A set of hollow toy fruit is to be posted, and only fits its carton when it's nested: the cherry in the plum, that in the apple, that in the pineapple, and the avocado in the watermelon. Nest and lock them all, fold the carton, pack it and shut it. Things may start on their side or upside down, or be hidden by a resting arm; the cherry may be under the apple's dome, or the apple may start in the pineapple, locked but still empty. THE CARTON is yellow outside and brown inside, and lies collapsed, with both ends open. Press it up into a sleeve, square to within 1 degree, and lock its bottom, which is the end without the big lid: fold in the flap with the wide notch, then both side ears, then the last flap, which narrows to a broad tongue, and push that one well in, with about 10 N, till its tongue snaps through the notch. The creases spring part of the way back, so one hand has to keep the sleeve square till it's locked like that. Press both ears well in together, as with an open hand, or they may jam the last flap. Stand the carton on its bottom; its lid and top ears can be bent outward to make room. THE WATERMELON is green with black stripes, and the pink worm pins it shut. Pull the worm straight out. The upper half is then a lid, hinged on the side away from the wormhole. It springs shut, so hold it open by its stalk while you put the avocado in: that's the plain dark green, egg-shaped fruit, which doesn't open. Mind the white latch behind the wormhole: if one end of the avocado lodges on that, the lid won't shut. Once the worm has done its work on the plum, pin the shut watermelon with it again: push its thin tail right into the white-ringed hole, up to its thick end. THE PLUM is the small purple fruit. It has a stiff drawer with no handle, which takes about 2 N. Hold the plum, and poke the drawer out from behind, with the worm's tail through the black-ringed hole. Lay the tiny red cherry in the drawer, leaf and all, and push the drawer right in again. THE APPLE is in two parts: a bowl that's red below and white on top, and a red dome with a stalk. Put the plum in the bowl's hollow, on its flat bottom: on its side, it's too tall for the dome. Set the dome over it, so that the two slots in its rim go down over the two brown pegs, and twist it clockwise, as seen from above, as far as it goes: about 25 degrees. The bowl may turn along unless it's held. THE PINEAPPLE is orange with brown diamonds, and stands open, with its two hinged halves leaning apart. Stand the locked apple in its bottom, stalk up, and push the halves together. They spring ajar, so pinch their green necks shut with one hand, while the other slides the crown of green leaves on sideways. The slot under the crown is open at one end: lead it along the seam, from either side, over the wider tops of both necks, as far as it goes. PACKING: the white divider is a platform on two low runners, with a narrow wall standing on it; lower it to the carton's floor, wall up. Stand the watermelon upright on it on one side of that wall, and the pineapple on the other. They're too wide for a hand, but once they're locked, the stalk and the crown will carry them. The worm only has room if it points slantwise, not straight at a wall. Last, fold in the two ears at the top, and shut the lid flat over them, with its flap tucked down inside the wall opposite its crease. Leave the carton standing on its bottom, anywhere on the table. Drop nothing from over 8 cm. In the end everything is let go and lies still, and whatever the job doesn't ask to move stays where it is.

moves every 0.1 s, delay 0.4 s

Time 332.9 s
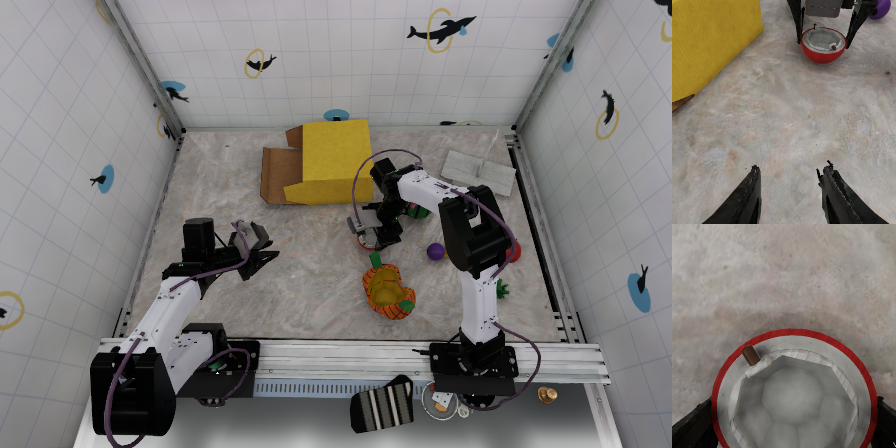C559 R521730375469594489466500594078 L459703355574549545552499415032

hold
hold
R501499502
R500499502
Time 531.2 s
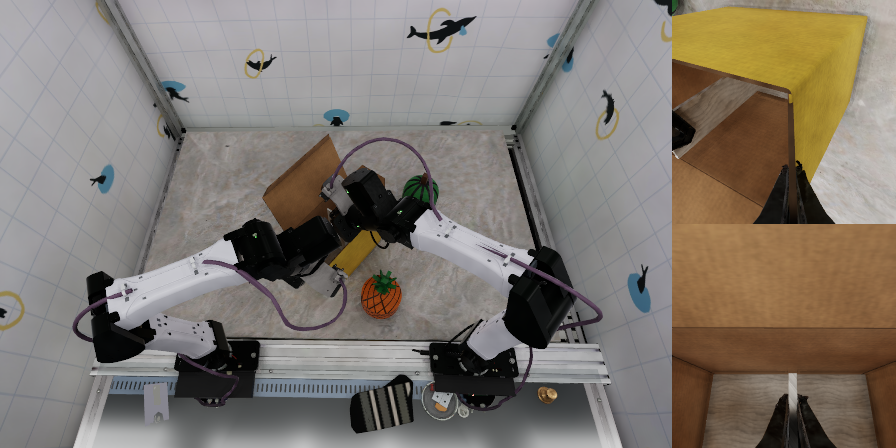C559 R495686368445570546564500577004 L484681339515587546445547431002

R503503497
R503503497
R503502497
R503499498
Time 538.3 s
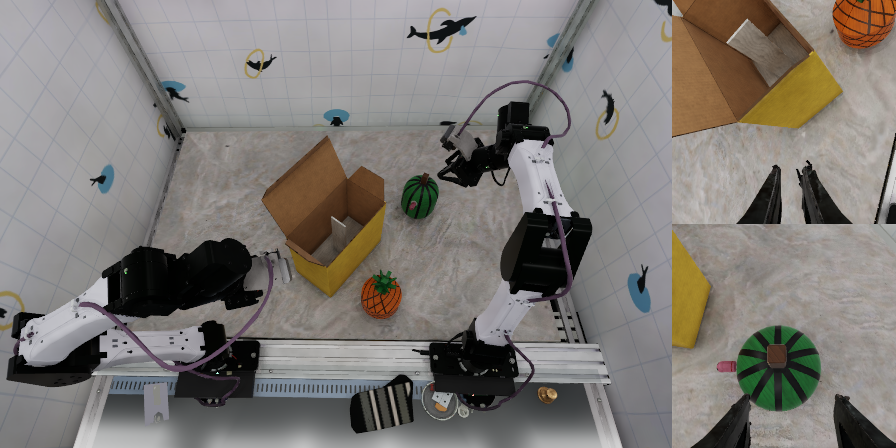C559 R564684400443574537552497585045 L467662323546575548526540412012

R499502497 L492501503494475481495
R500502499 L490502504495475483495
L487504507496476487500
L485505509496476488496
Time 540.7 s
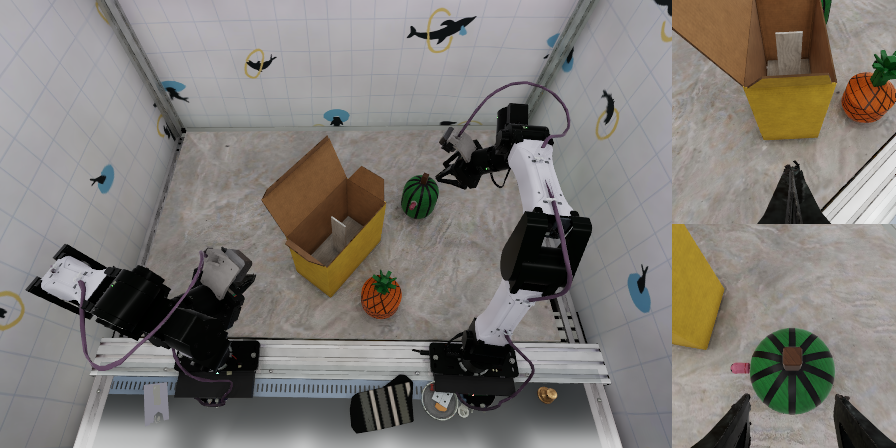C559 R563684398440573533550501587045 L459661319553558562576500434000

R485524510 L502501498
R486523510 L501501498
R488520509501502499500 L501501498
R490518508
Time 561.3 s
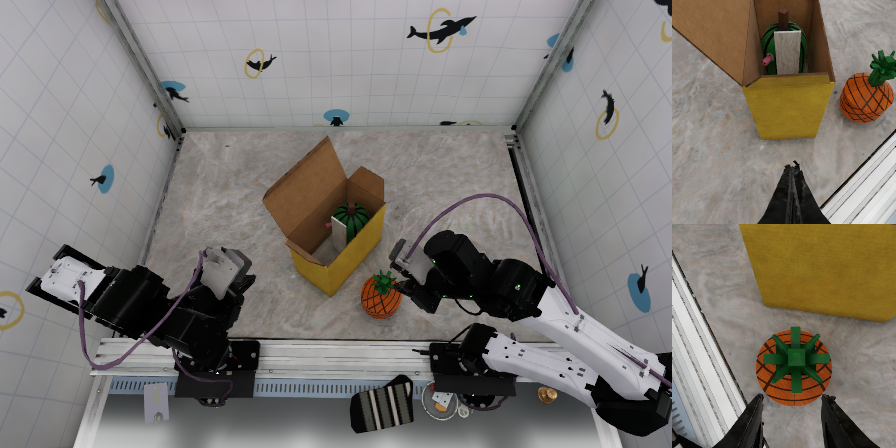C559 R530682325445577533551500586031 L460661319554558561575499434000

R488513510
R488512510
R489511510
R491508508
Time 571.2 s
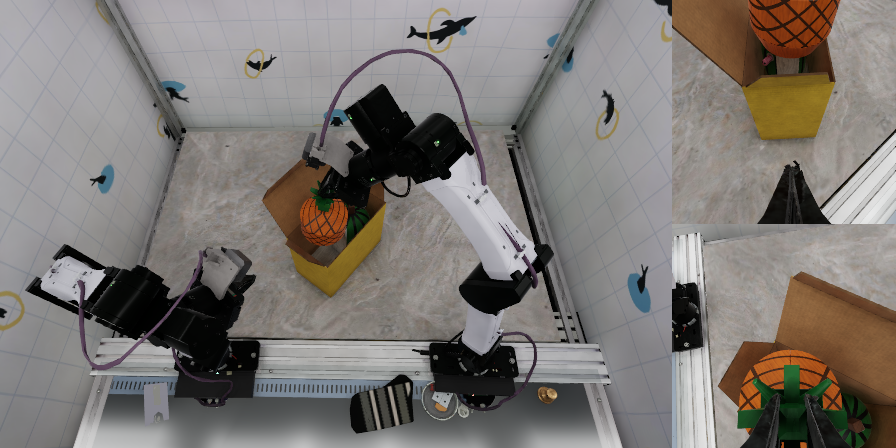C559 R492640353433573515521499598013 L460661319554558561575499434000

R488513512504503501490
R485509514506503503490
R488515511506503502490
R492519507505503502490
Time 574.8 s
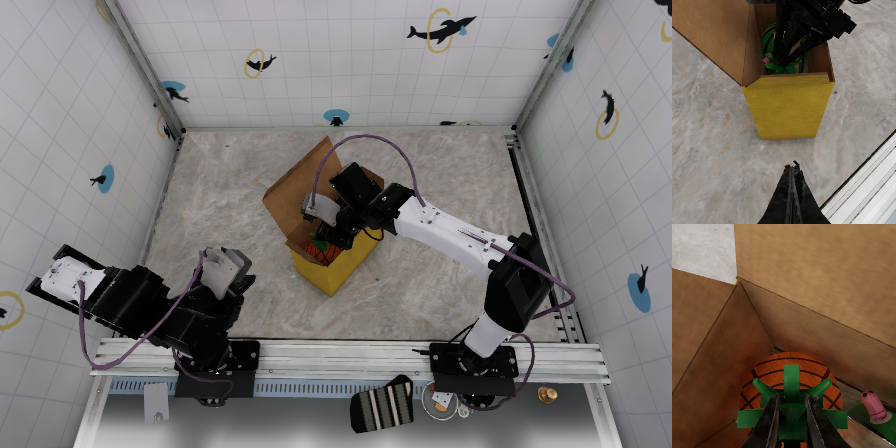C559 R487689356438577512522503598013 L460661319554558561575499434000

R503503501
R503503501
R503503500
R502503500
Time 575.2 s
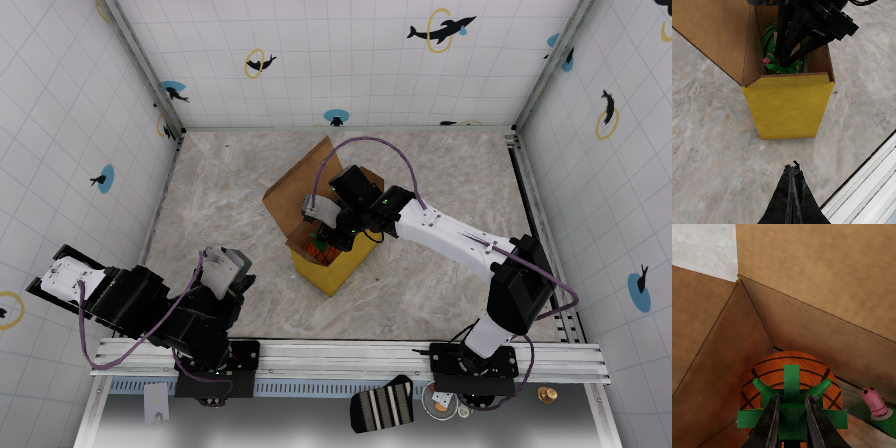C559 R487689356438577514524502597013 L460661319554558561575499434000

R502503500
R502503500
R502503499
R501503499
R501503499
R502502500
R502502500
R502503499
R501504499
R501504499500500499514
R501503500
R501503500
R501504499499499499490
R500504498498499499490
R500504498498499500494
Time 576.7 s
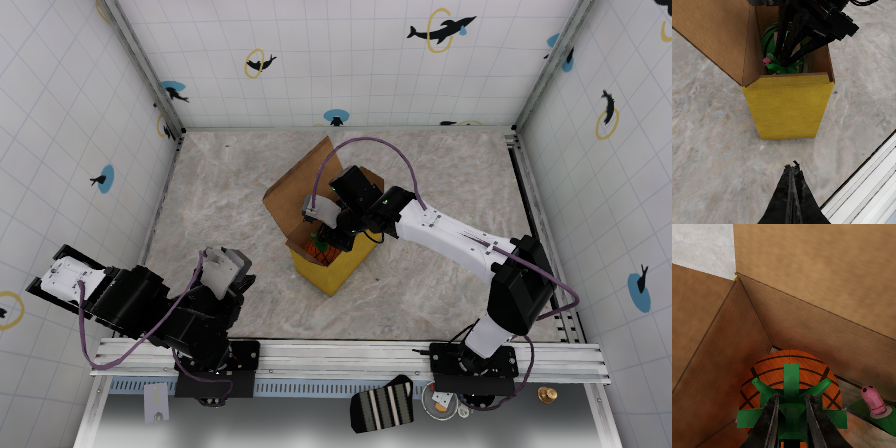C559 R488689356438577515524501597020 L460661319554558561575499434000

R500504497
R500504497
R499502498
R499501499499499500516
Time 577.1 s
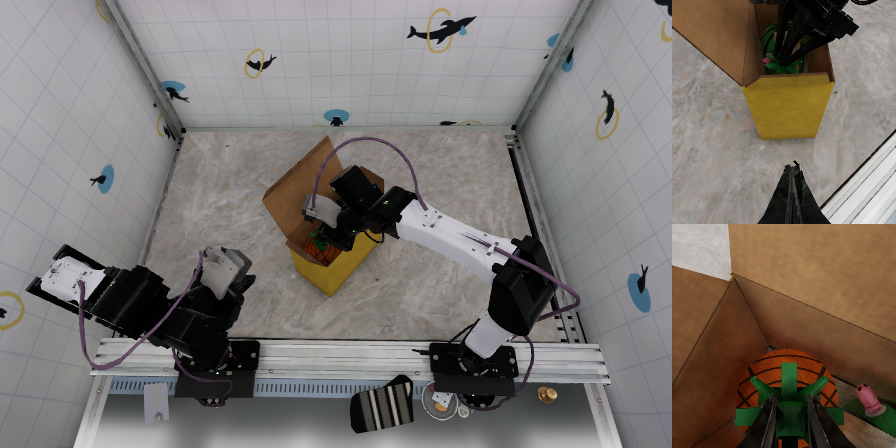C559 R488689356439577516525500597016 L460661319554558561575499434000

R499501499499499500516
R500502500500500499509
R501504500
R502504500
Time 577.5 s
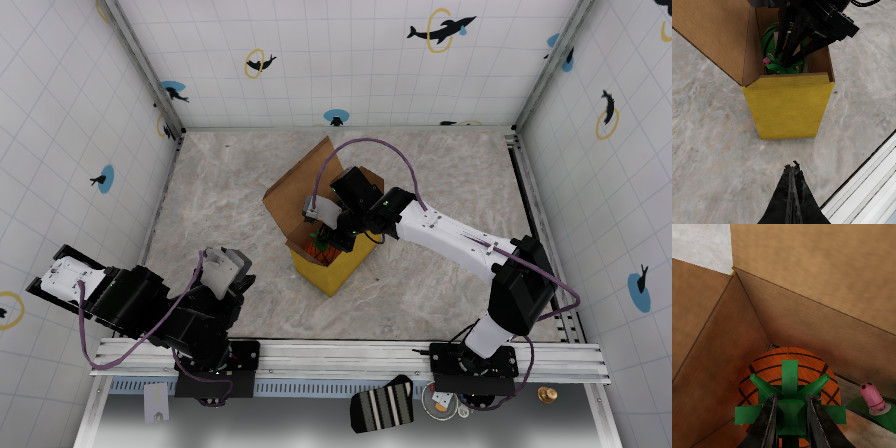C559 R488690356439578515524501597019 L460661319554558561575499434000

R502504501
R504505499498500497500
R505507497497500496500
R507501496497500496500
R508495496498500496500
R509489496498500497500
R510485496
R509479498
R508473499
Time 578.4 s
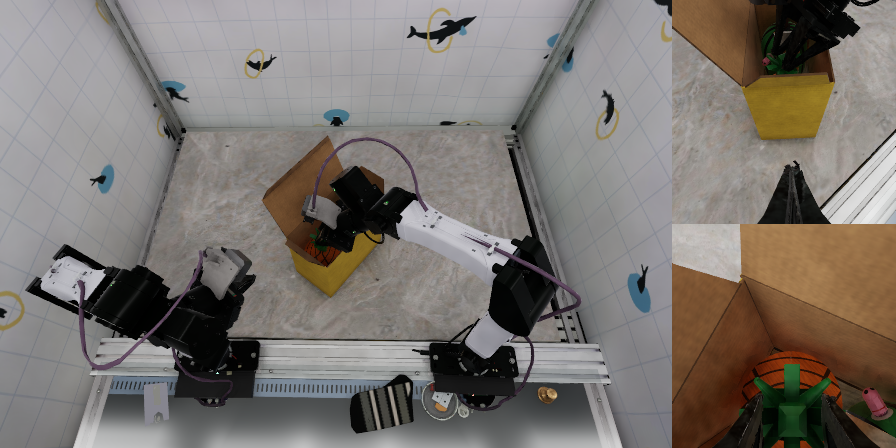C559 R488689355438577514523501597031 L460661319554558561575499434000

R505467502503500503500
R502463504504500505500
R500466504504500506500
R500472503504500506500
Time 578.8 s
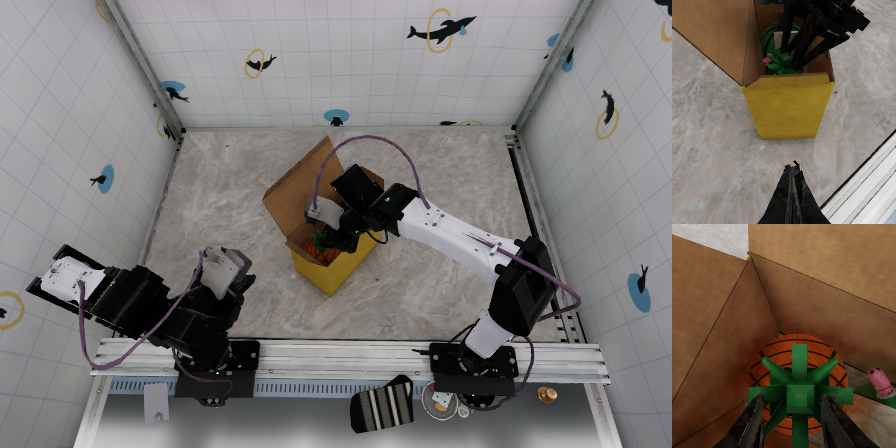C559 R490688353442581511524504597031 L460661319554558561575499434000

R500478501503499505500
R500479500503499505500
R499479501504499505500
R498478501504499506500
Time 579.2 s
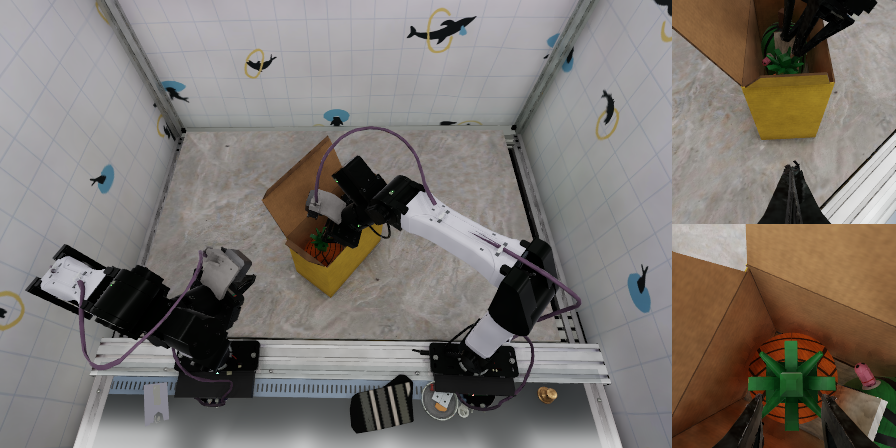C559 R491684354443581512525503597031 L460661319554558561575499434000

R498479501504499506500
R498483501503500505500
R497491500501499503500
R497498500
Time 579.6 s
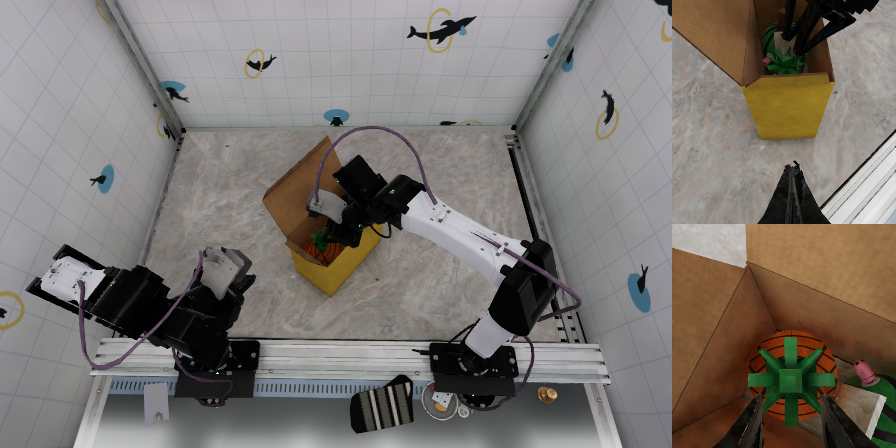C559 R492683354443581512525503597031 L460661319554558561575499434000

R497501500
R498502500
R498502500
R498503500
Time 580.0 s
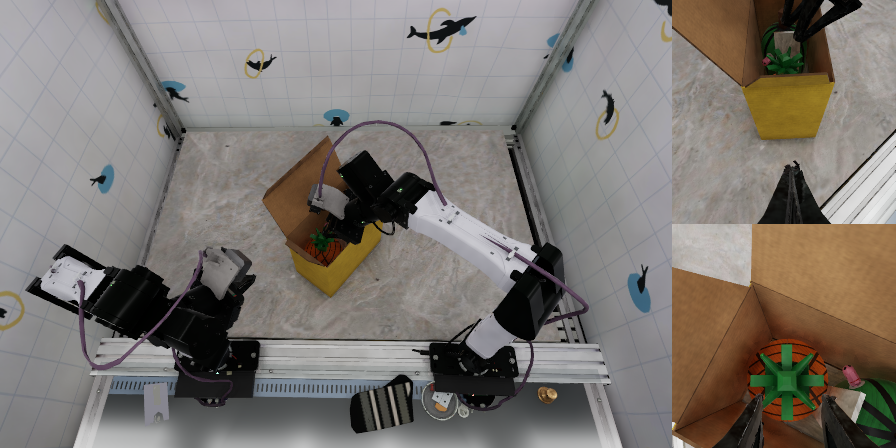C559 R492678355440578515524500597031 L460661319554558561575499434000

R499503501
R499503501
R499503501
R499503501
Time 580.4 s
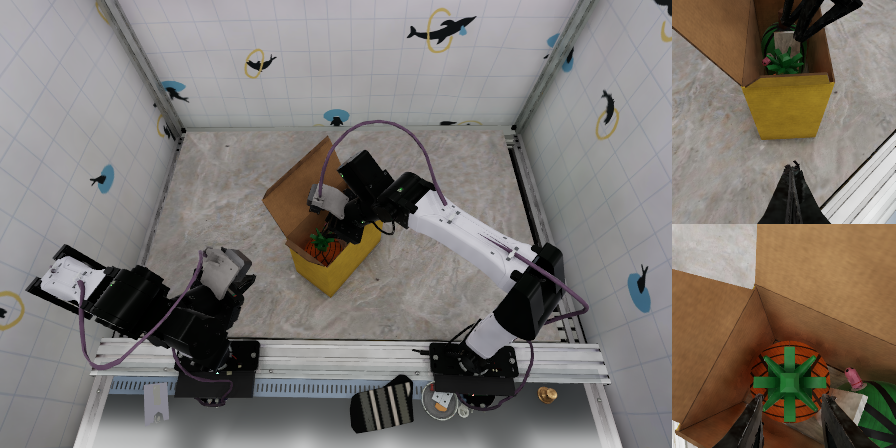C559 R492678354439578514524501597031 L460661319554558561575499434000

R499503501
R499502501
R497507503501501501500
R495510504502501502500
R495516503
R498523500500501499500
R497521499
R495518500
R494517501
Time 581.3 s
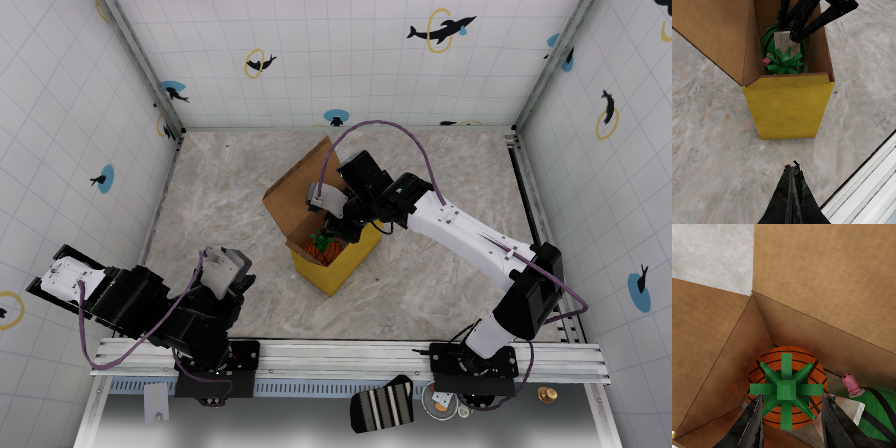C559 R491678355438577515524500597031 L460661319554558561575499434000

R494519501
R494521499498501498500
R495521497498501497500
R497519496498501497500
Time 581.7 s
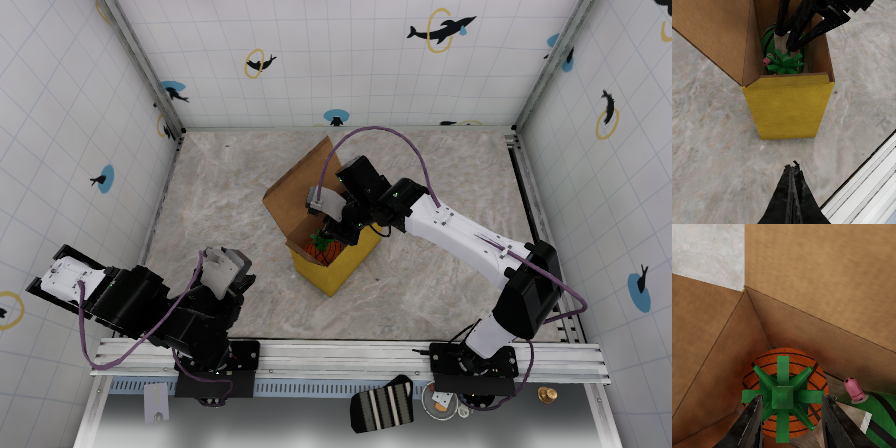C559 R490682356437576516524500597031 L460661319554558561575499434000

R499515496498502497500
R500513496498502498500
R501512497498502498484
R501512496498502497484
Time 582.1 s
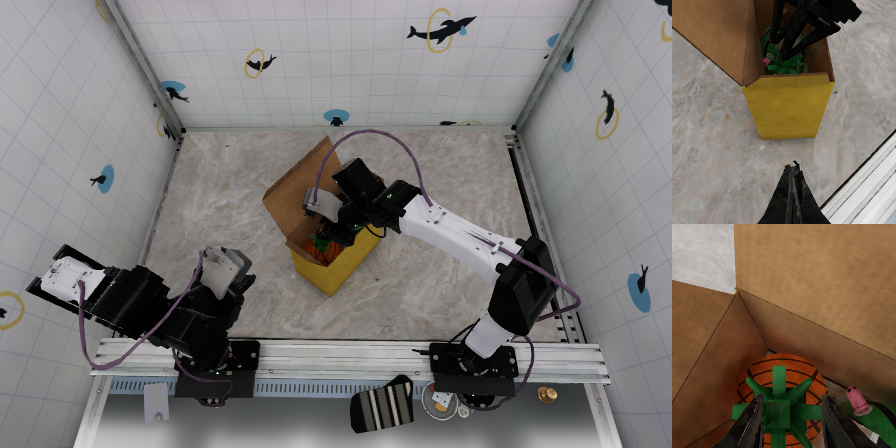C559 R488685357437576515523500597031 L460661319554558561575499434000

R501512496498502497492
R502512497498502497500
R503512498499502497500
R504511498499502497500
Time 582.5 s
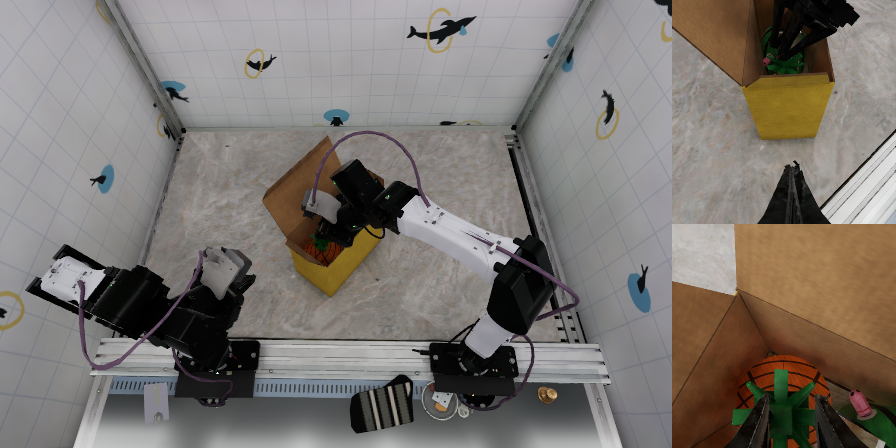C559 R487686357437576515523500597020 L460661319554558561575499434000

R505511498499502496484
R507510499498502496484
R506510501498502495500
R503508500498502495500
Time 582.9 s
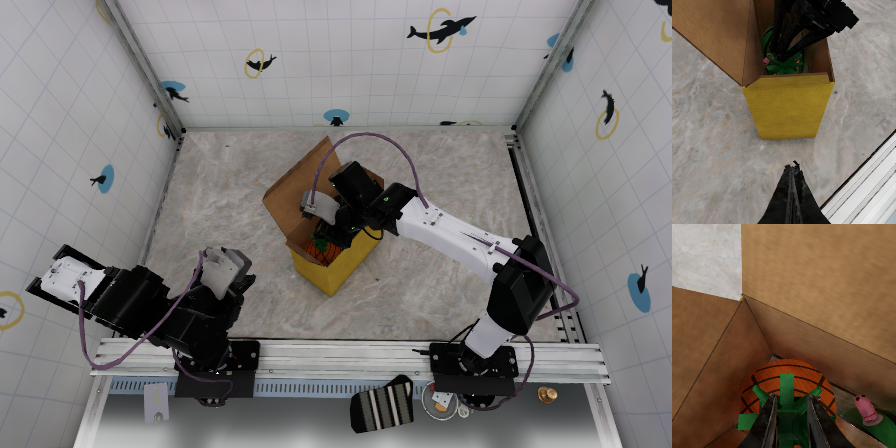C559 R486686356436576514523501597016 L460661319554558561575499434000

R500508500498501496500
R498508502498501496500
R498507502498501496500
R500506500498500496500
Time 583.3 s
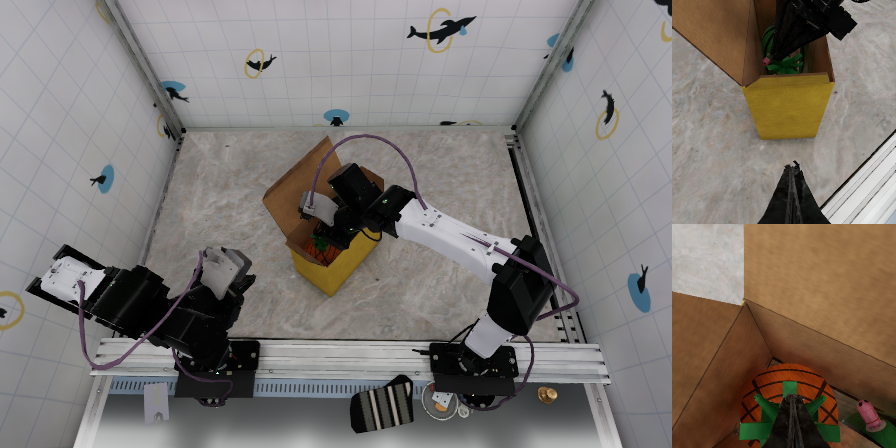C559 R485686356435575515523500597000 L460661319554558561575499434000

R502504499498500496500
R502504498498500496500
R502504498498500496500
R502504498498500496500
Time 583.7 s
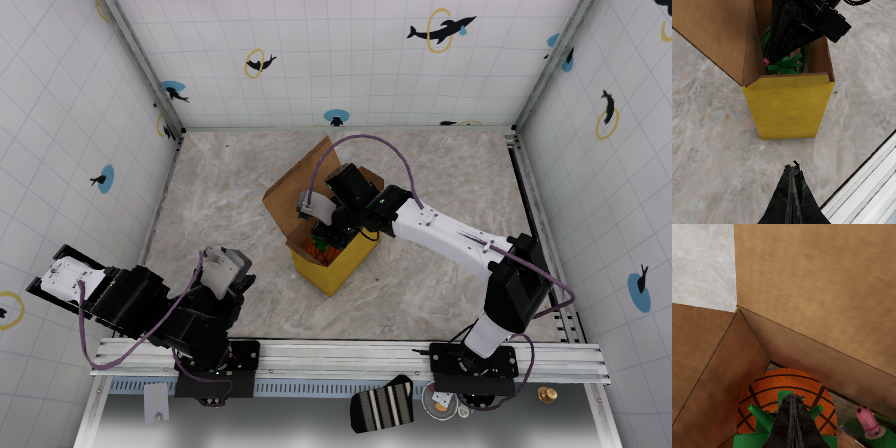C559 R484687357436575516524500597000 L460661319554558561575499434000

R503503498498500497500
R504503498499500497500
R503503498
R503503498
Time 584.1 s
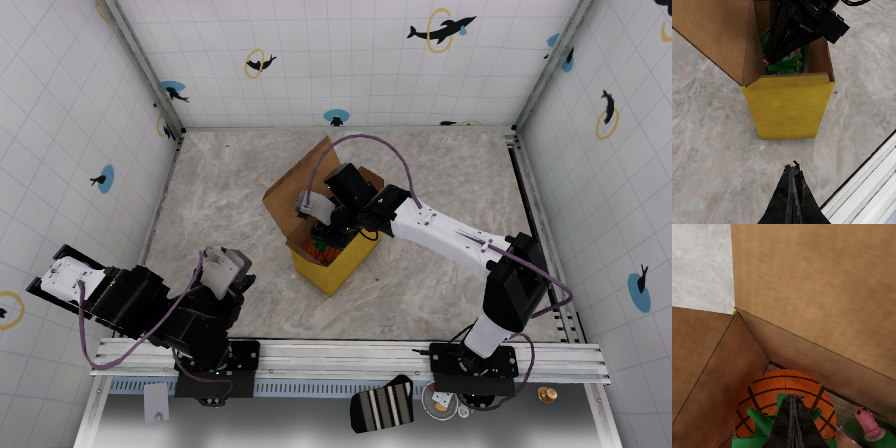C559 R484687357436575516524500597000 L460661319554558561575499434000

R502502498
R501502498
R501502498
R501502498
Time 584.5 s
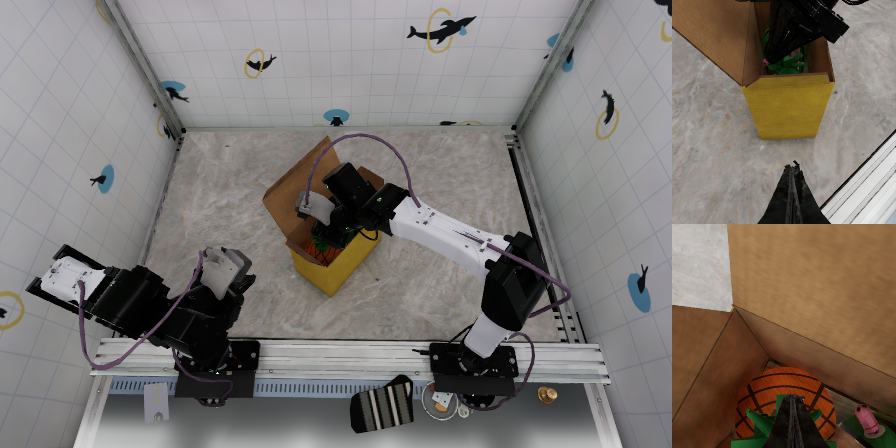C559 R484687357437576516524500597000 L460661319554558561575499434000

R501502498
R501502498
R501502498
R501502498
R501502499
R501502499
R501502499
R501501498499500500516
R502500498499500499516
R501498498499500500528
R498493501500500502517
R497492501501499502509
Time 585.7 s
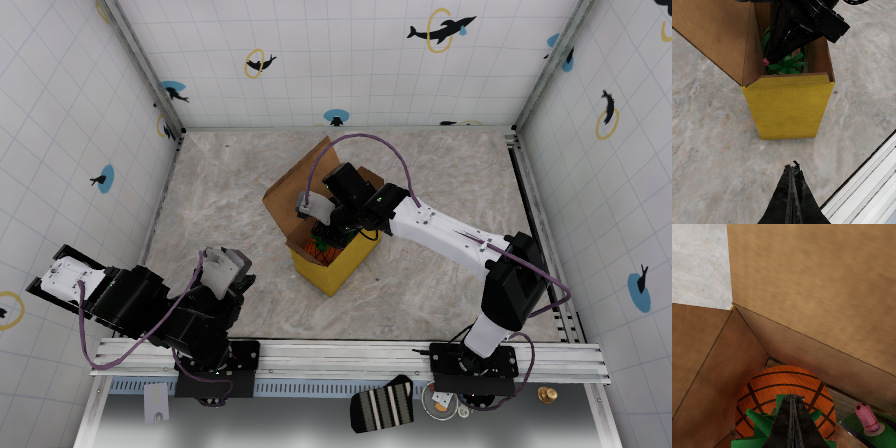C559 R484688357438577516525500597002 L460661319554558561575499434000

R492486504503499505500
R495480506504499507500
R500476505504499507500
R504473503504499507500
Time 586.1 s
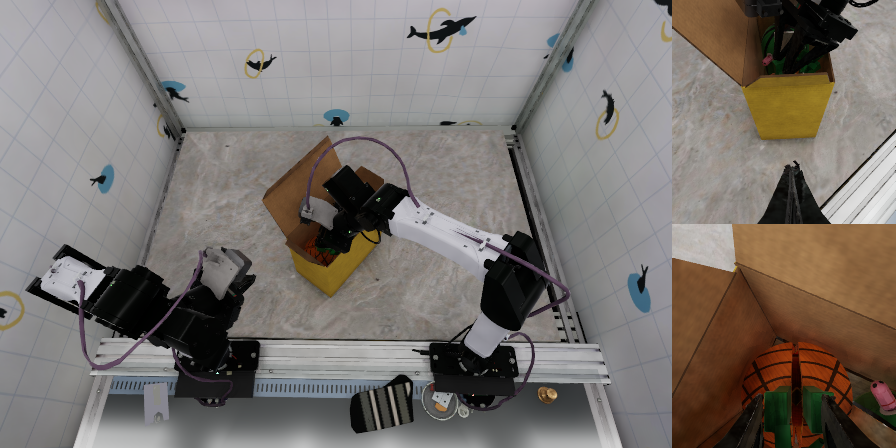C559 R487691354444582511525504597031 L460661319554558561575499434000

R507470501504499507500
R509465503505500508500
R508460506507500510500
R502461508508500512500
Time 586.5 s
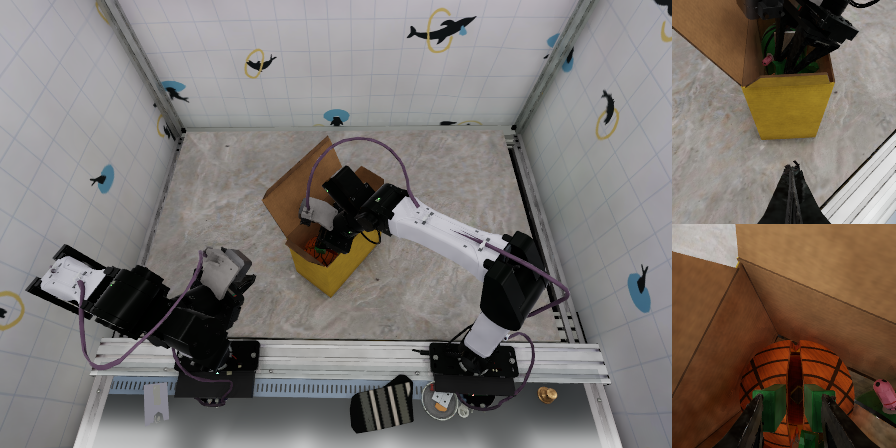C559 R488691354444582511524504597031 L460661319554558561575499434000

R496462508509499512500
R492466508509499512500
R490467508508499512500
R490467509509499513500
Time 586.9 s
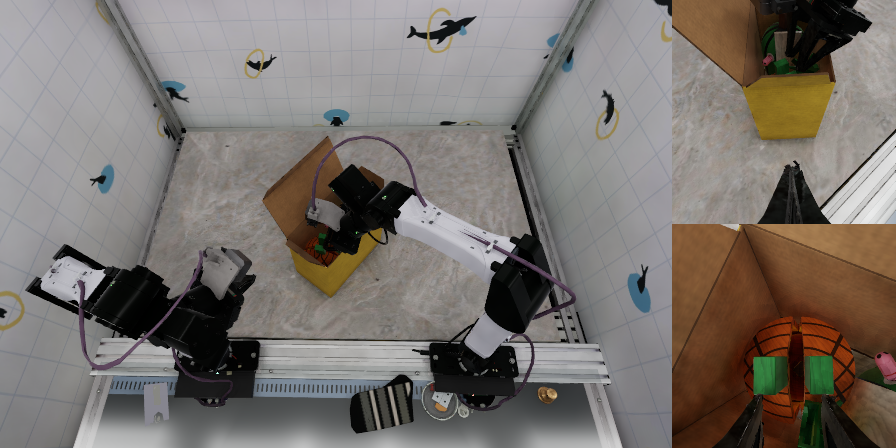C559 R493691353447585509525505597031 L460661319554558561575499434000

R490467509509499513500
R490469509508499512500
R489474509507499511500
R487482509506499509500
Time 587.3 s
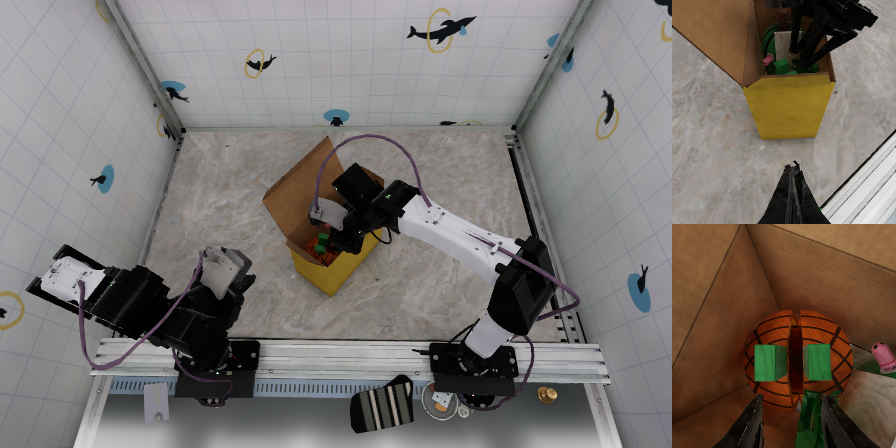C559 R494690352448585509525505597031 L460661319554558561575499434000

R487486508505499508500
R489488507504499506500
R492491506503499504500
R495494504502500503500
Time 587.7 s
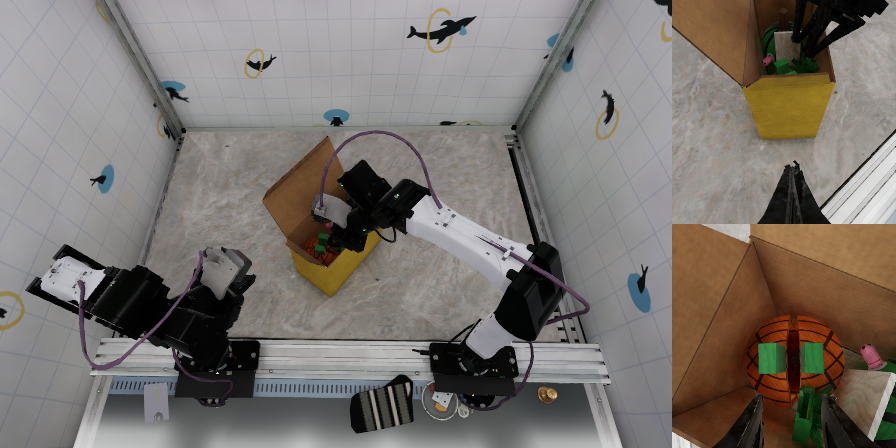C559 R495685352444582512525503597031 L460661319554558561575499434000

R497495503
R498497502
hold
hold
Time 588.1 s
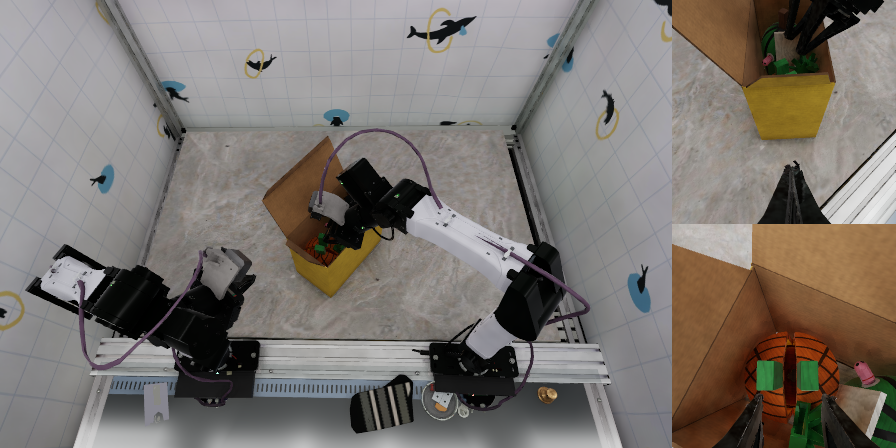C559 R492683354440579513524502597031 L460661319554558561575499434000

hold
hold
hold
R505496497498500498500 L509500511494499502514
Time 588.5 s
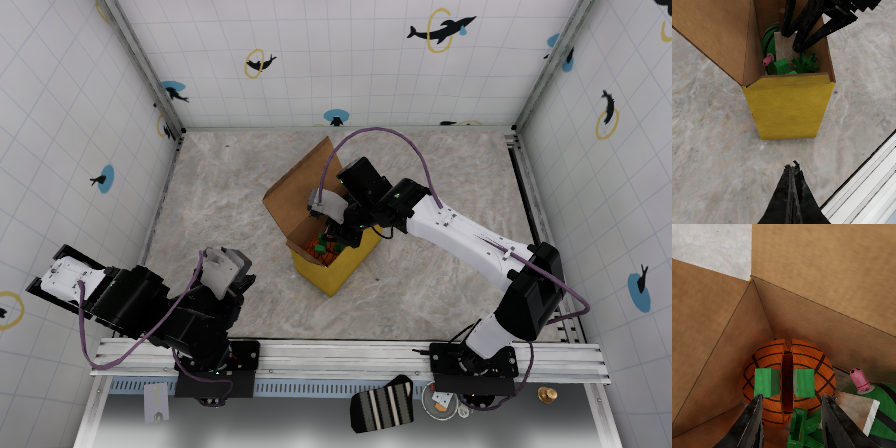C559 R491682354439578514524501597031 L460661319554558561575499434000

R508491495497500497500 L519500522488498504506
R510491493496500496500 L527499522486501502500
R511491493496500496500 L548496513484515499500
R511490493496501496500 L561493512482519497505
R510490494497501497500 L554489515484514495505
R517489495498503498506 L551488517484512493506
